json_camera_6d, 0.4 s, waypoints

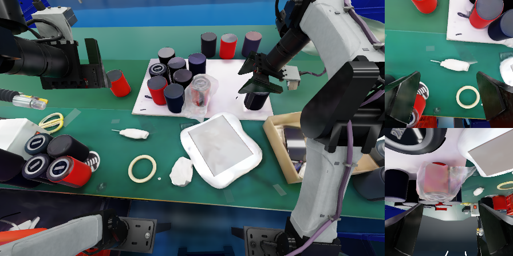R 170 -156 525, -32 44 84, -15 85 -51, 87. L -267 -119 415, 4 -25 97, 100 -1 -4, 87. Camera 546, -5 -51 -86
{"right": {"position": [0.170, -0.156, 0.525], "rotation": [0.936, 0.287, 0.202, -0.152, 0.850, -0.505], "gripper": 0.087}, "left": {"position": [-0.267, -0.119, 0.415], "rotation": [-0.019, -0.969, -0.245, 0.999, -0.009, -0.042], "gripper": 0.087}}

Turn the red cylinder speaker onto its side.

{"right": {"position": [0.170, -0.156, 0.525], "rotation": [0.936, 0.287, 0.202, -0.152, 0.850, -0.505], "gripper": 0.087}, "left": {"position": [-0.292, -0.154, 0.460], "rotation": [-0.060, -0.825, -0.562, 0.996, -0.087, 0.021], "gripper": 0.087}}
